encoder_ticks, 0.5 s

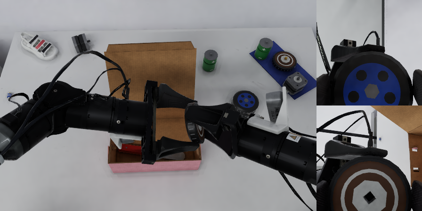R joints 30 55 -38 74 27 -4, 214 -61 277, 51 80 -33, 0 -39 -92, 70. L joints -30 84 -56 -87 58 -73, 215 -40 270, -1 -96 -26, 100 -1 0, 72. Camera 5 1 706, 49 2 -87, 1 -100 -2
2386,2677,1621,2894,2356,1997,70,1710,3002,1410,1054,2706,1218,72

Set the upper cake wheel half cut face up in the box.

2382,2677,1621,2898,2360,1986,29,1710,3000,1414,1046,2708,1224,88
